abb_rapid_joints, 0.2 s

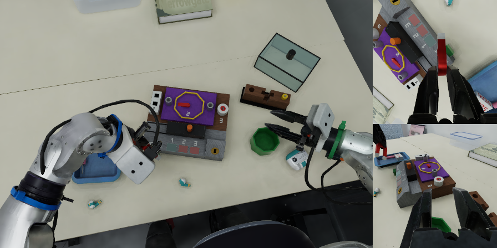R joints 10 -69 -1 -10 57 -5 42, 273 -190 125, 64 73 -26, 75 -66 1, 23. L joints -65 61 -47 1 0 -27 -79, 286 92 117, 7 -39 -92, -42 82 -38, 9. Camera 104 41 686, 34 -8 -94, -23 -97 0
T_ROB_R: MoveAbsJ [10.3,-68.8,-0.9,-9.9,56.9,-4.9,41.5], vmax, fine, tool0;
T_ROB_R: g_MoveTo 23.4;
T_ROB_L: MoveAbsJ [-65.3,60.9,-47.3,1.3,0.0,-27.1,-78.8], vmax, fine, tool0;
T_ROB_L: g_MoveTo 8.9;

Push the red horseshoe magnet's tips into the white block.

T_ROB_R: g_MoveTo 24.3;
T_ROB_L: MoveAbsJ [-77.5,53.4,-53.3,9.5,16.1,-37.9,-74.6], vmax, fine, tool0;
T_ROB_L: g_MoveTo 0.0;
